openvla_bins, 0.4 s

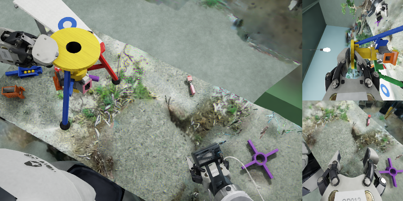R 141 158 810, -31 -52 80, 93 -35 13, 72. L -191 -86 554, 97 22 8, -18 48 86, 9. Camera 956, 0 -34 -94

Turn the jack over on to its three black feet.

128 128 128 128 128 128 147 82 128 140 137 131 127 0
